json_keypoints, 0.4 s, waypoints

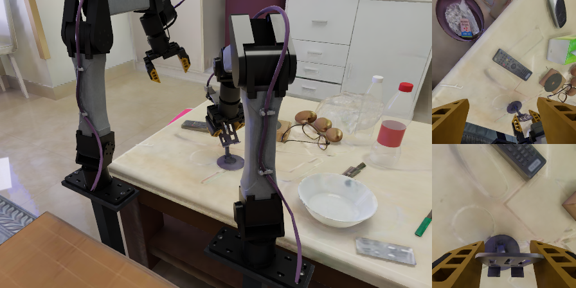R 310 22 87, 28 25 -93, 82 -57 9, 53. L 364 252 203, 25 -16 -96, 71 -64 29, 81. Camera -417 -381 527, 74 44 -51, 51 -86 0
{"right": {"points": [276.8, -8.7, 197.8, 280.5, 42.2, 83.2, 340.2, 0.9, 90.0]}, "left": {"points": [335.0, 270.9, 317.9, 400.2, 219.9, 217.5, 328.6, 284.6, 188.6]}}

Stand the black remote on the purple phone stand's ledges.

{"right": {"points": [235.4, -38.9, 187.0, 322.4, 4.6, 115.0, 334.0, -25.1, 118.2]}, "left": {"points": [400.6, 255.2, 231.9, 461.7, 224.9, 121.2, 362.0, 216.9, 113.8]}}
